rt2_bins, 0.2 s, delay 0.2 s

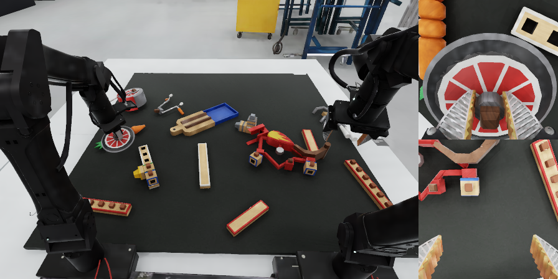R 242 -313 203, 24 -6 -97, -23 -97 0, 70. L 359 329 99, 23 0 -97, -64 -75 -15, 22. Camera -195 -3 566, 75 4 -66, 4 -100 -1

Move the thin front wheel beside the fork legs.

0 128 128 128 128 128 128 57 131 125 121 129 131 117 255
